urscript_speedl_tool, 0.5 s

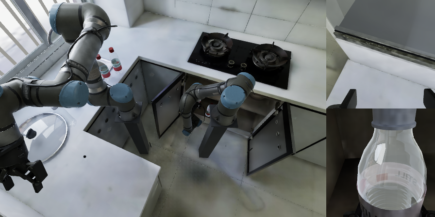R 313 1579 1052, 48 37 80, 86 1 -52, 62. L -431 548 64, -4 82 -57, -100 0 7, 87. Camera 1723, -3 85 52, 100 4 0

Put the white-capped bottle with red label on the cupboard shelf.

speedl(in_tool([0.016, 0.002, 0.153, -0.20, -0.05, 0.08]), a=5) # right
rq_move(190) # right
speedl(in_tool([0.000, 0.000, 0.000, 0.00, 0.00, 0.00]), a=5) # left
rq_move(1) # left
